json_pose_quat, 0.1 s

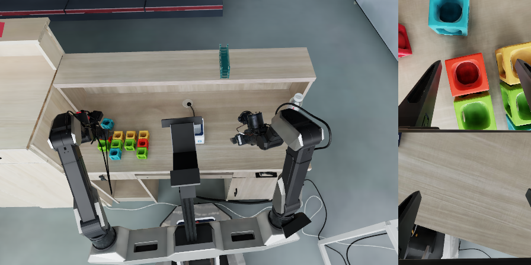R 326 -256 140, 54 18 -82, 22 -97 -6, 106. L 466 395 70, 57 -17 -80, -29 -96 0, 71. Camera -190 -30 1108, 50 -3 -87, -10 -99 -2
{"right": {"position": [0.326, -0.256, 0.140], "rotation": [0.063, -0.949, -0.097, -0.293], "gripper": 0.106}, "left": {"position": [0.466, 0.395, 0.070], "rotation": [0.044, 0.940, -0.137, 0.309], "gripper": 0.071}}

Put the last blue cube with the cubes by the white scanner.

{"left": {"position": [0.483, 0.402, 0.070], "rotation": [0.047, 0.940, -0.146, 0.305], "gripper": 0.073}}
